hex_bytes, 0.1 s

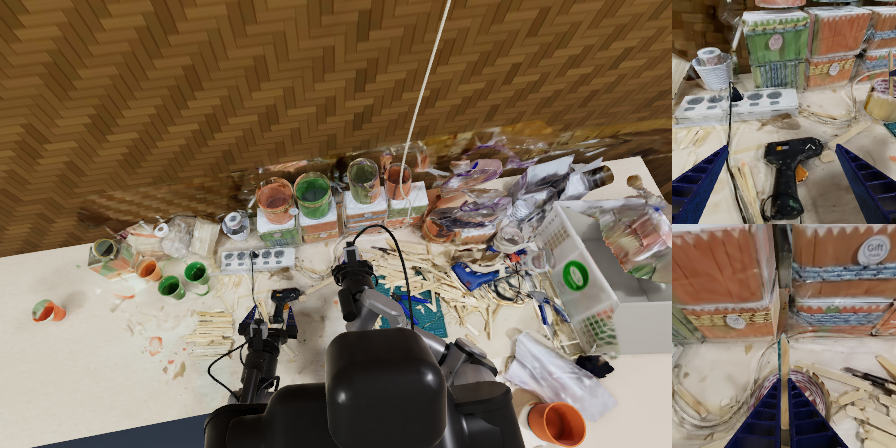R 26 1186 436, -16 56 82, 98 0 19, 8. L -204 1171 265, 7 28 96, 100 -2 -6, 103. Camera 1275, -1 91 42, 100 1 0

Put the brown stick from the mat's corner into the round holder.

7EF8088137FC8047F5FFF800800800800800800000
